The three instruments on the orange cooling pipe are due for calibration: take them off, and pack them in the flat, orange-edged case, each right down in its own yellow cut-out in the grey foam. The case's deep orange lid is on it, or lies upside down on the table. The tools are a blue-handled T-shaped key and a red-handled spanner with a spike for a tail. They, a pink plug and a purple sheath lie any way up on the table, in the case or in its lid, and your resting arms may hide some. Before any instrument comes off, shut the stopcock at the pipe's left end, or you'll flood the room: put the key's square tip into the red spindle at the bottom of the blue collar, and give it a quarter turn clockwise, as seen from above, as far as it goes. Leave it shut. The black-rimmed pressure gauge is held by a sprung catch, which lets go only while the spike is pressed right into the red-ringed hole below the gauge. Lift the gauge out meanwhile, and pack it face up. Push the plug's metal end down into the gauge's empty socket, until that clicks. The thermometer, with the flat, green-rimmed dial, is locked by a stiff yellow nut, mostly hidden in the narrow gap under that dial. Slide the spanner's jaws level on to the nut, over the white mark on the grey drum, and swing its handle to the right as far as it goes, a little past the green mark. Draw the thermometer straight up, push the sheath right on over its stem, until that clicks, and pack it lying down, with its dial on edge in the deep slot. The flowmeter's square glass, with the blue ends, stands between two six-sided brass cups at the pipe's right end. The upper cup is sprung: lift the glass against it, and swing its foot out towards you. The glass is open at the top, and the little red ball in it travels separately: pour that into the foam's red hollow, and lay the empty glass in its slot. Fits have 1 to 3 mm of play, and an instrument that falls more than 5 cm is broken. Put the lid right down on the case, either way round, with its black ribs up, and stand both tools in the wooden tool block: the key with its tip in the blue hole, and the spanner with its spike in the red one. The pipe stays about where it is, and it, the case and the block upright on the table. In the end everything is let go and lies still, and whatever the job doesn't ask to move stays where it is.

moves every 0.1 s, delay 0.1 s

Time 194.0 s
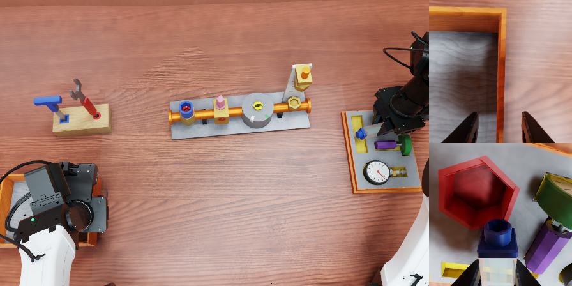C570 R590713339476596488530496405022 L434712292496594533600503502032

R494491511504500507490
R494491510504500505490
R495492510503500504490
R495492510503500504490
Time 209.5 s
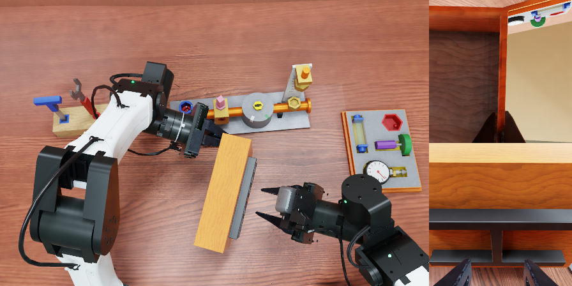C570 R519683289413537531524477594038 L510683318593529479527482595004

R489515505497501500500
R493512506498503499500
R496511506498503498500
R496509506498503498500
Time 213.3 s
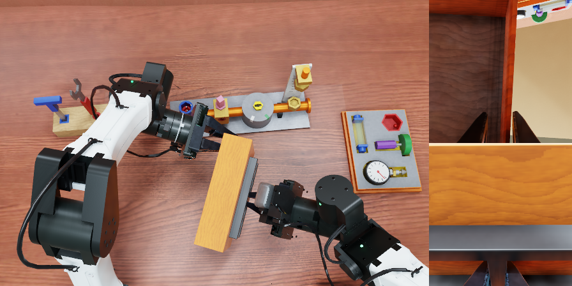C570 R513690292414539532526480594010 L510680317594527478527483595018

R498497499 L482502507
R499497499 L476504510
R499498499 L474504511504500501500
R499498499 L473504511506501501500
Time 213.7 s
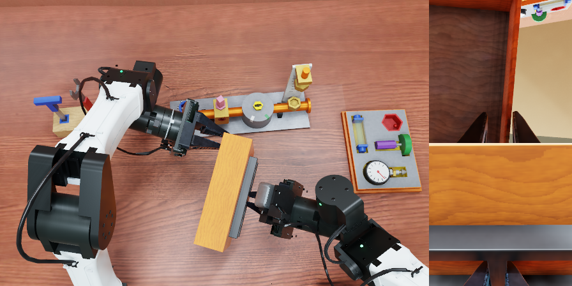C570 R513690292414539532526479594010 L504678318594527479526486596018

R513498505498499495492 L479506506507501505500
R527497511497499489492 L485509502508500508500
R532487518501499488492 L490509497505500511500
R529471525508496490492 L489505492502498513500
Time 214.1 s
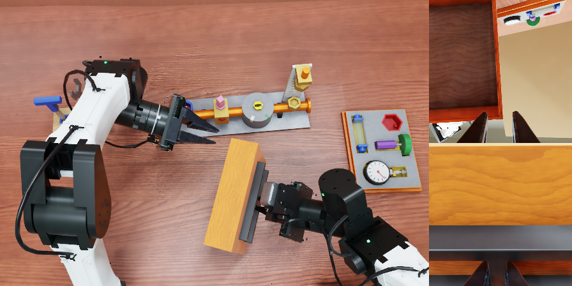C570 R521696292421555528526489596010 L499679320592533481527479594018

R529470525509493489492 L488504491500497514500
R528477522508493489492 L488505491499496514500
R530483522506492487492 L490507493497497510500
R533487521504493486492 L492507494495497507500
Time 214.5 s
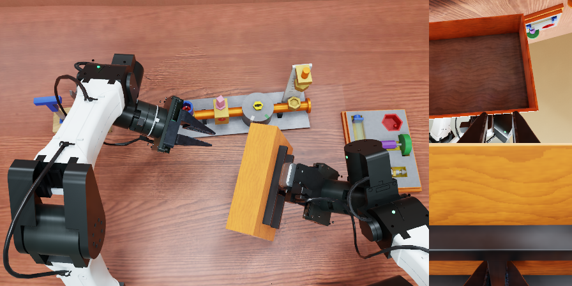C570 R533691297430566526522487597010 L497678318589543484528477593018

R532487522505493486492 L494507496495498505500
R534487524505494485492 L495506497496498503500
R537490524503494483492 L495505497497498503500
R537492523503495483492 L495505497497498502500
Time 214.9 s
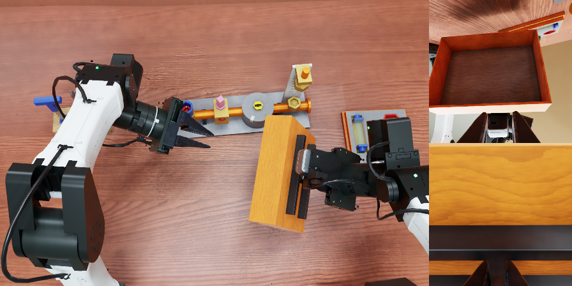C570 R544688303440577521516486598010 L496679318588545483528480594018

R539494522502495483492 L496503497498498502500
R542494521500496482492 L498501499
R540495520499497482492
R541495521499497481492
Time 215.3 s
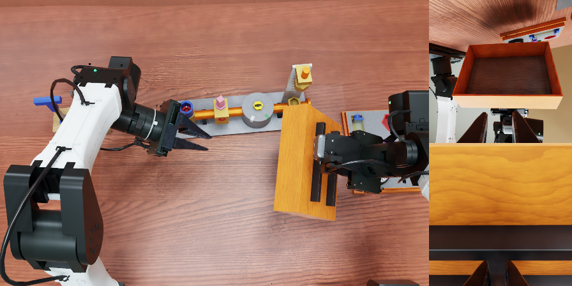C570 R557686309456588518510485598010 L496679317587546484527483595018

R544496519498497481492
R543497518498498482492
R545498517497498480492
R546498517495498479492
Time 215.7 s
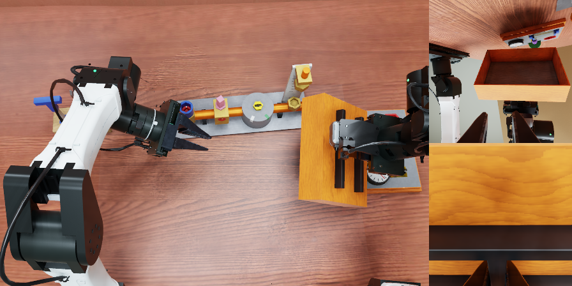C570 R568685314470594516506485599010 L496679317587546484527483595018

R540499515495499481492
R541501514495499479492
R543502513493499476492
R544503514493499473492
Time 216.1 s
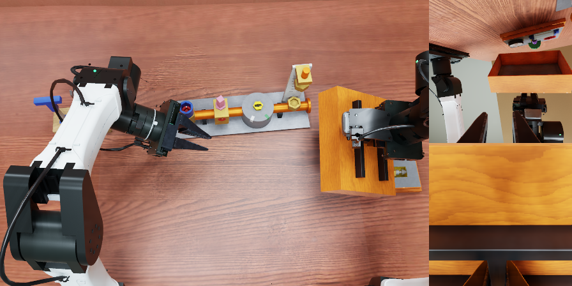C570 R578684320488598513501487599010 L496679317587546484527483595018

R543505514492499471492
R541506512492500469492
R537506511492500469492
R528503507493500476492
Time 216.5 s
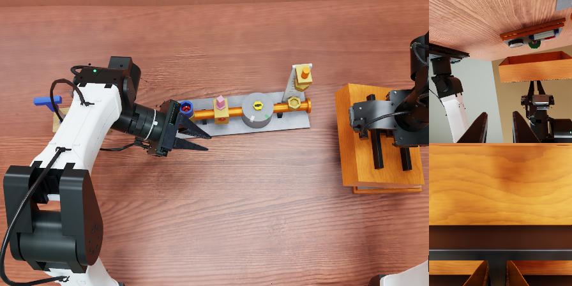C570 R588687324513599507497494600010 L496679317587546484527483595018

R525505506495501480492
R523506506497501483492
R520508505497501485492
R516508501495501488492
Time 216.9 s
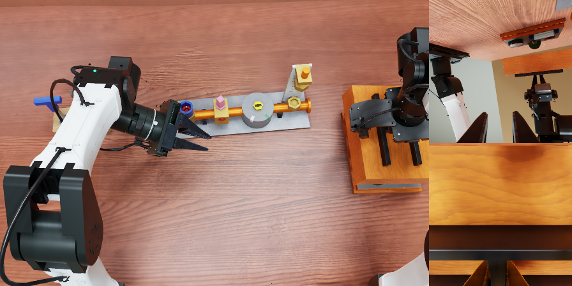C570 R592689327526596506495495600010 L496679317587546484527483595018

R512510497495501490492
R510511496495501492492
R509513495495501493492
R508514492494502494492
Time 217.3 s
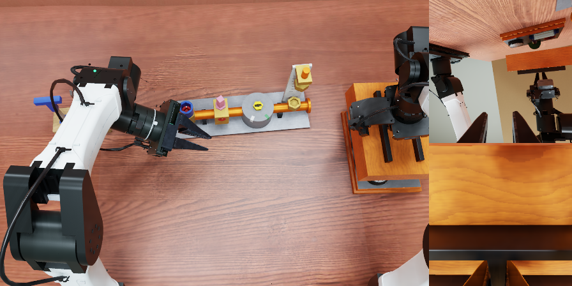C570 R593690329530595507495494600010 L496679317587546484527483595018

R508515491494502494492
R507515491494501495492
R507513491494501495492
R507510492494501495492
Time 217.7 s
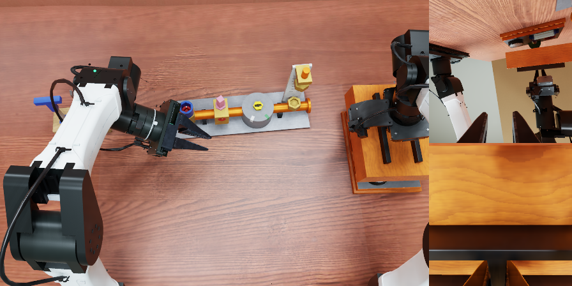C570 R594692329530595507495494600010 L496679317587546484527483595018

R507509492494501495492
R507509492494501495492
R507509492494501495492
R507509492494501495492
R506507493495501495492
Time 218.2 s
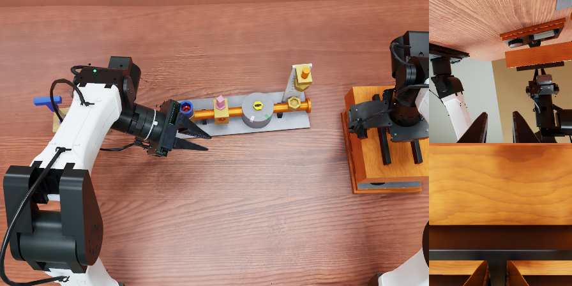C570 R594693328531595505495496600010 L496679317587546484527483595018

R505503495497501496492
R503500496498501498492
R501500498
hold
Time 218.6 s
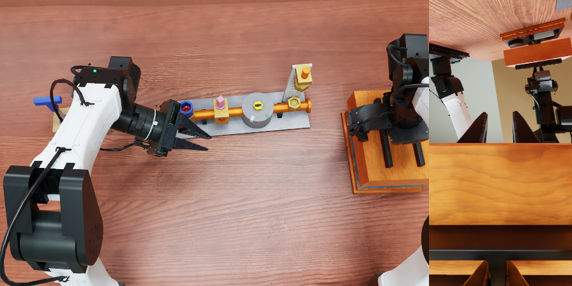C570 R595694327534594502496499600010 L496679317587546484527483595018

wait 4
R499502499501500499492
R498505498502500498492
R497508495502500497492
R497507496503500497492
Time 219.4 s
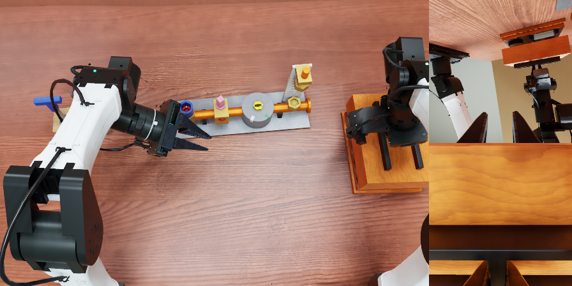C570 R595697326535593501495500600010 L496679317587546484527483595018

R498504496504501497492
R498502496504501497492
R499500497505501497492
R500497499505501497492
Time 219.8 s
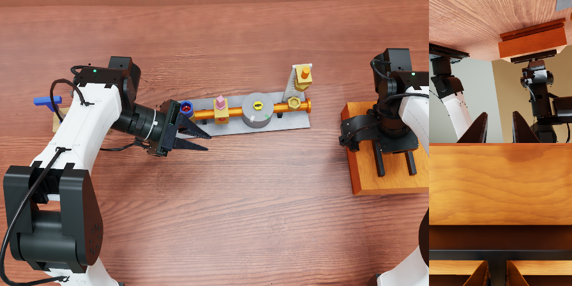C570 R593702324538593501496500600010 L496679317587546484527483595018

R502495501505501498492
R502497501504500499492
R502498500503500499492
R502499499
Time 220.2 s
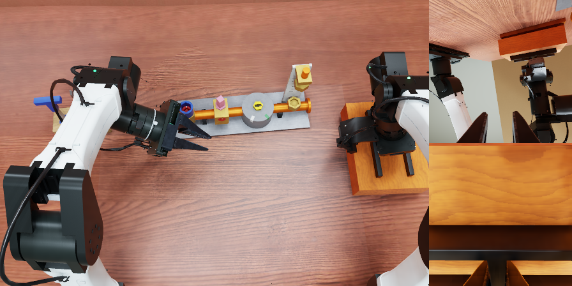C570 R593702325539592503496499600010 L496679317587546484527483595018

R503500500
R504501500
R505501500
R506501501
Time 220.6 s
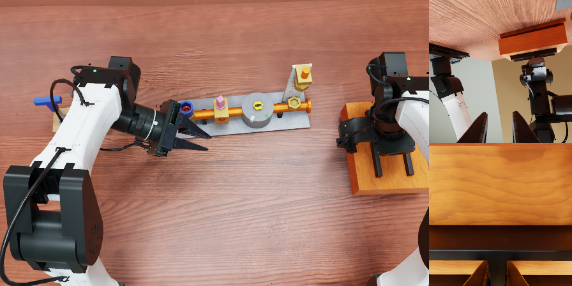C570 R593703325539592503496498600010 L496679317587546484527483595018

R507501502
R508501502
R508502503
R506502503
R506503502
R506503503500500502492
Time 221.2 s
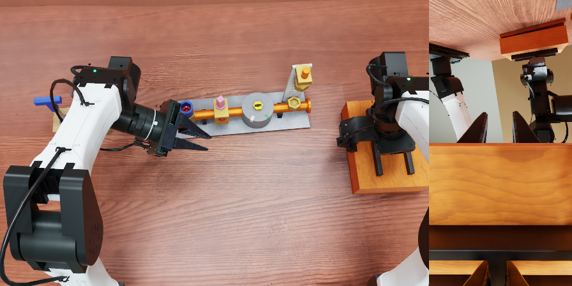C570 R594703326540592504495497600010 L496679317587546484527483595018

R507504503499500503492
R506504503498500503492
R506505504498500504492
R506506504498501505492
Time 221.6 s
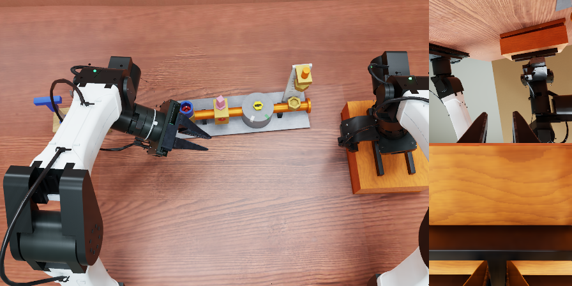C570 R594703326539592504495498600010 L496679317587546484527483595018

R505508503498501504492
R504510503498501504492
R504512502498501504492
R504514502498501504492
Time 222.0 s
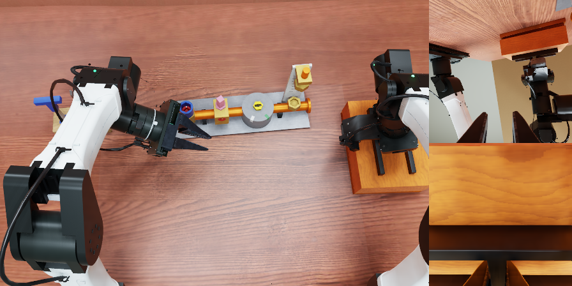C570 R594703326537593503495499600010 L496679317587546484527483595018

R503514502498501504492
R503514501498501504492
R504514501498501504492
R504514501498501504492
R503514501498501504492
R503514501498501504492
R504514501498501504492
R504514501498501504492
R503514501498501504492
R504514501498501504492
R503514501498501504492
R503514501498501504492
R504514501498501504492
R503511502498500503492
R502508502499500502492
R502505503
R502503503500500500492
R502501504
R503498504501500499492
R504498504
R504499504
R504499504
R504499504
R504498504
R504498504
R504499504
R504499504
R503499503
R501497502
R500496502
R500496502
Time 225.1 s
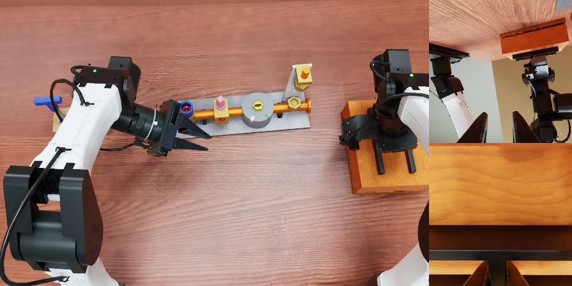C570 R595703327538592503495499600010 L496679317587546484527483595018

R500496501
R500496501
R500496501
R500497501
R500497501
R500497501
R500498501
R500498501
R499498501
R499498501
R500498501
R500498500
R499498501
R499498501
R501500500500500501492
R502502500500501502492
R502504500
R502505500499501502492
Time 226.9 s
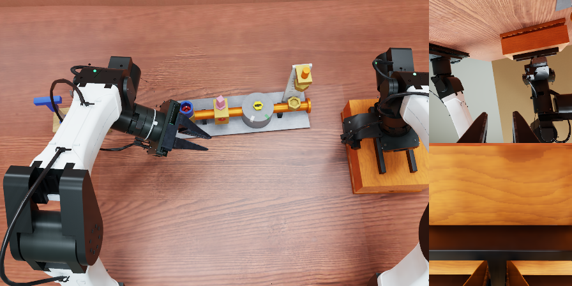C570 R595703327537593503496499600010 L496679317587546484527483595018

R502507500
R501509500
R501510500498500501492
R501512499
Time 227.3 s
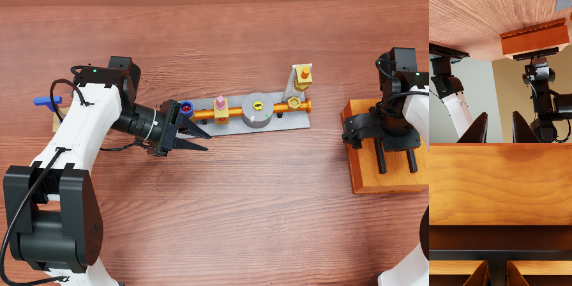C570 R596703327536593503496499600010 L496679317587546484527483595018

R501512499
R500512499
R500512499
R500512499
R500512499
R500512499
R500511499
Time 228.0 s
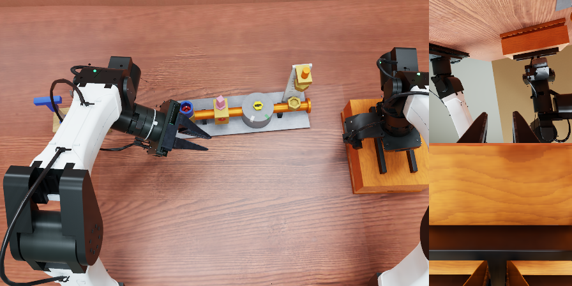C570 R596703327535594503495499600010 L496679317587546484527483595018

R500510498
R500508497
R500506497
R500504497
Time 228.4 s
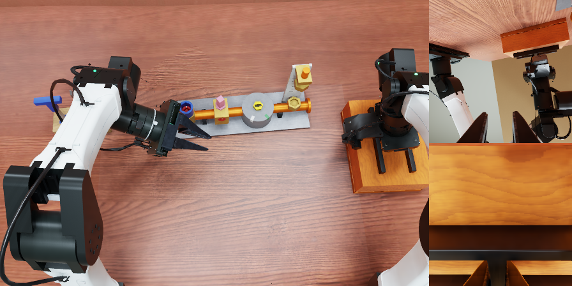C570 R596705327535594502495500600010 L496679317587546484527483595018

R500503497
R500503497
R500503497
R500503497
R500503497
R500503497
R500503497
R500503497
R500503497
R500503497499501501526
R500503497499501501526
R499499496498500501517
R496495496
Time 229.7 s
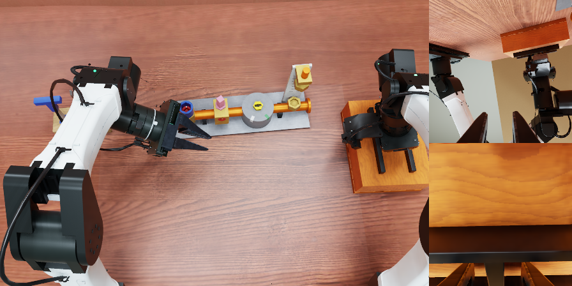C570 R596706328535593503496499600034 L496679317587546484527483595018

R494490497
R493485499
R491477502
R489468507504499500500
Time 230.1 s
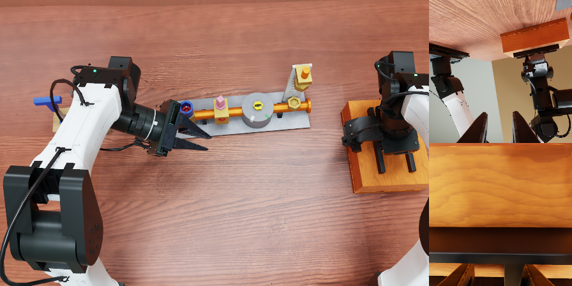C570 R596705324535594497497504600034 L496679317587546484527483595018

R486462511505499500500
R485458511506499500500
R486456511507499500500
R486456510508499500500
